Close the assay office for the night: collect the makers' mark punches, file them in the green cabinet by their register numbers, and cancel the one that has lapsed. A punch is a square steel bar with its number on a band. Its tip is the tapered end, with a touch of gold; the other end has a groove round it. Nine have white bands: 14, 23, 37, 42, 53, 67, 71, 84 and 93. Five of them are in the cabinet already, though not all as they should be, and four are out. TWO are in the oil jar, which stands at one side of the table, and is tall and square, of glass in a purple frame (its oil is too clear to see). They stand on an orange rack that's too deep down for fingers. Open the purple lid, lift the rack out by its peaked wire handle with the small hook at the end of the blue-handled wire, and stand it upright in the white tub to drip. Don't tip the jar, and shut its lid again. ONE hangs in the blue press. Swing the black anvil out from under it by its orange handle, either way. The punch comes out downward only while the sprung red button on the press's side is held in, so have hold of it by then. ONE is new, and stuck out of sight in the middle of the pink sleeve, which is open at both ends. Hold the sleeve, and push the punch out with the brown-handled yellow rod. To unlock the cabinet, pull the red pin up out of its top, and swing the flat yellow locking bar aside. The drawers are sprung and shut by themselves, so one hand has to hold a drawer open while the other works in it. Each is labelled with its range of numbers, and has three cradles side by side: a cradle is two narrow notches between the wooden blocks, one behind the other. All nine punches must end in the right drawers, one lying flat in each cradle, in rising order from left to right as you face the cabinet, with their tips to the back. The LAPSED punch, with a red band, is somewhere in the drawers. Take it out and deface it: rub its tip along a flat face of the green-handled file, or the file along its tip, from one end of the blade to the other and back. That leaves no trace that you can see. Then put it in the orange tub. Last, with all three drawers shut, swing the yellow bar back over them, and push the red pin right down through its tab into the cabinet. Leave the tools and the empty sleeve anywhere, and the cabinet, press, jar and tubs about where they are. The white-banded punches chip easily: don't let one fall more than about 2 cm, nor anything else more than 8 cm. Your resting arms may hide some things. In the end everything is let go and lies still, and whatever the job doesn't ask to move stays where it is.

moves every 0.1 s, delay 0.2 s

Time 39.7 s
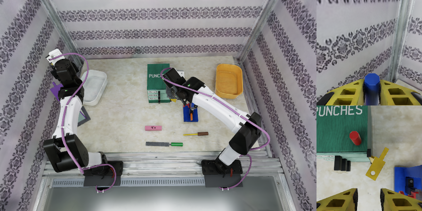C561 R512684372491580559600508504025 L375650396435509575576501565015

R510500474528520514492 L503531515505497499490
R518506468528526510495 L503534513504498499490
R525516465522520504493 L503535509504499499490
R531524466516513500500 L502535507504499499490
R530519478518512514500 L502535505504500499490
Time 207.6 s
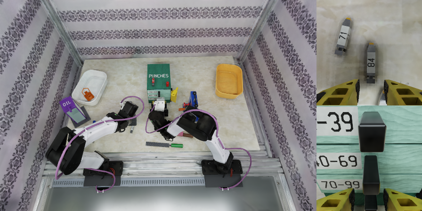C561 R492722383499518598600500501031 L449729358498586551600500503028

R503508497
R503508497
R503509497
R503507498
R502504499
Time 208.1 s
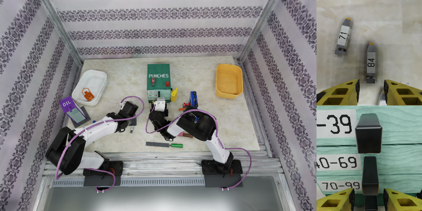C561 R492722383499517599600501501031 L449729358498586551600500503028

hold
hold
hold
R500500500500500500468
R500500500500500500468
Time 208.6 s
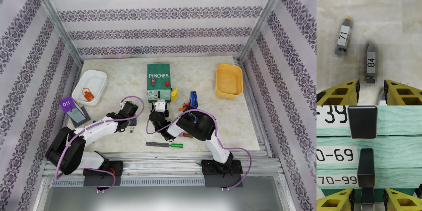C561 R493724383499518598600500501031 L449729358498586551600500503028

R500500500500500500488
R501500500500500499489
R501500500500500500489
R502496489500502500490
R503493477501503501490
R507493461501505501490
R510493449501506501490
R512494442501506501490
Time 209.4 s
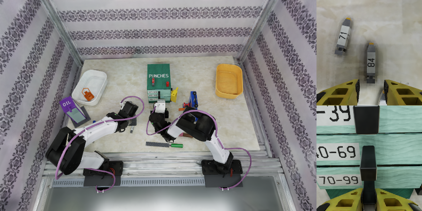C561 R493724380499518598600500501012 L449729358498586551600500503028

R513494440502507500490
R513494442502506499490
R514493444503506499490
R510491454503505499490
R507490462503504500490
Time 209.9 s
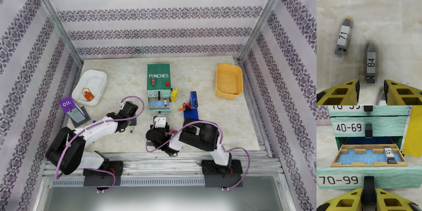C561 R493724358499517598600500501012 L449729358498586551600500503028

R506489471502503500490
R505489475502503501490
R503495479501501500490
R501500482499499500490
R501500488
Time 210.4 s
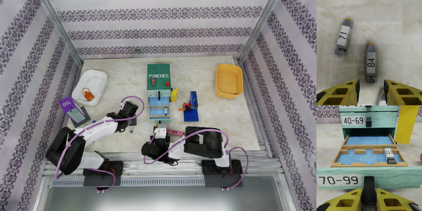C561 R493724345499517599600500501012 L449729358498586551600500503028

R501500491
R501499494
R500499495
R500499496
R500499495
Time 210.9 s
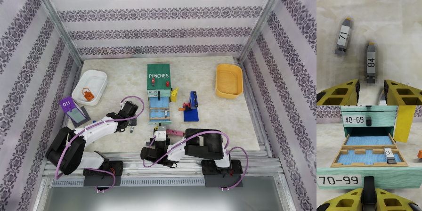C561 R493724343499517599600500501012 L449729358498586551600500503028

R500499496
R500499496
R500499496 L504506504500502498500
R500499496 L507512508500504497500
R500499496 L508513511501504496500
R500499496 L508511513503504496500
R500499496 L507508512503503497500
R500499496 L504509509503503498500
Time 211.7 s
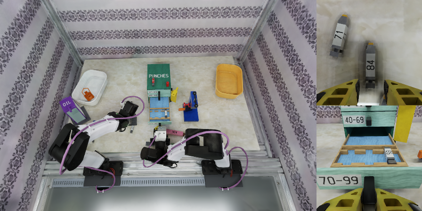C561 R493724342499517599600500501012 L450732359499587549600500502028

R500499496 L503510507502502499500
R500499496 L502509507502502498500
R500499496 L499510506502501500500
R500499496 L495511505502500502500
R500499496 L496508503
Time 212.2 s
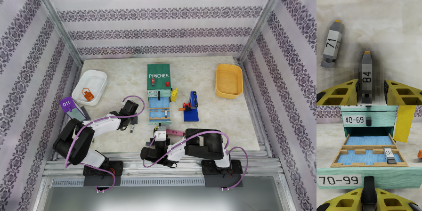C561 R493724342499517599600500501012 L450735362500587549600498502028

R500499496 L497506502
R500499496 L497503501
R500499496 L497503501
R500499496 L497503500
R500499496 L497503500
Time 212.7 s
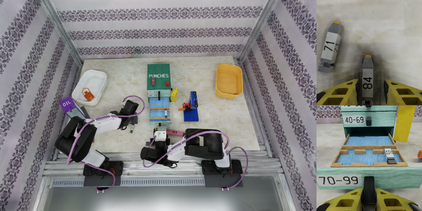C561 R493724342499517599600500501012 L450737363500587549600499502028

R500499496 L496503500
R500499496 L497502500
R500499496
R500499496
R500499496
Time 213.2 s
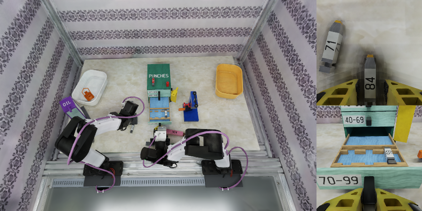C561 R493724342499517599600500501012 L450737363499586550600500501028

R500499497
R500499497
R500499497
R500499497 L500501499499500500473
R500499497 L500501499499500500473
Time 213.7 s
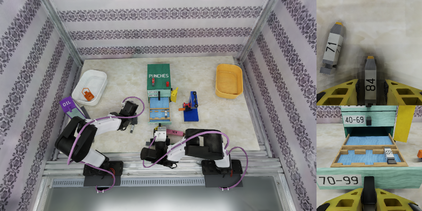C561 R493724342499517599600500501012 L449737363499586551600500501028

R500499497 L500501499499500500490
R500499497 L500501499499500500490
R500499497 L500501499499500500490
R500499497 L499488498
R500499497 L498476497498499501490
R500499497 L499465493496498503490
R500499497 L502456491495498504490
R500499497 L519450490495497502490
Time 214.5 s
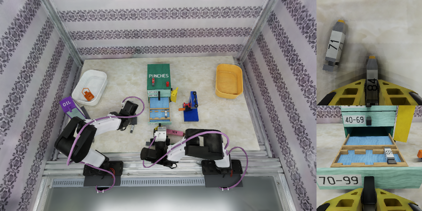C561 R493724342499517599600500501012 L449736362498587549600502501012

R500499497 L533451486492497500490
R500499497 L551452481489496498490
R500499497 L559455478487493496490
R500499497 L565468474482494496490
R500499497 L567477469479495495490
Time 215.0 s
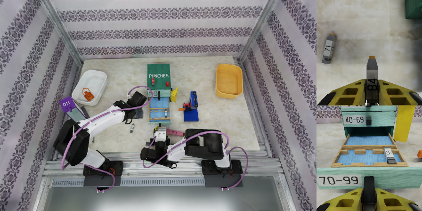C561 R493724342499517599600500501012 L462718362499589545600501501012

R500499497 L559491471479497496490
R500499497 L551501473481498497490
R500499497 L532511480485499500490
R500499498 L519517486489499503490
R500499498 L509516491492500504490
